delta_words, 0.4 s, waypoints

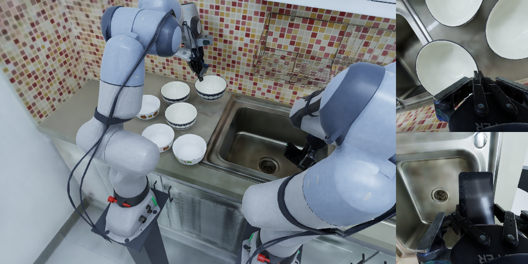R 387 795 604, -14 99 5, -43 -2 -90, 74. L 7 756 1077, 17 98 -14, -64 21 74, 5. Camera 903, -1 73 69, 100 1 0

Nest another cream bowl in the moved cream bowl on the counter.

R left 42 up 24 away 69 tipaway 4 ccw 1 tipleft 5 close 40 L left 56 up 42 near 46 tipnear 1 ccw 6 tipleft 2 close 5
